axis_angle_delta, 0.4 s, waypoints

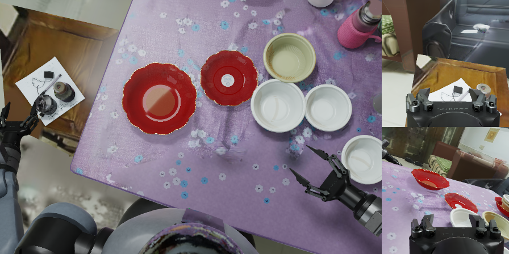R 318 -193 130, 40 85 -34, 89 -27 37, 68. L 265 616 -106, 84 29 -46, 33 -94 0, 76. Camera 119 24 1186, 18 6 -98, 31 -95 0

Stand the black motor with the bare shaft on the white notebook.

right position: 0.0 0.0 0.0; gripper: 6.7
left position: -0.3 -0.1 -0.4; rotation: -0.65 0.71 0.27 0.8; gripper: 7.7
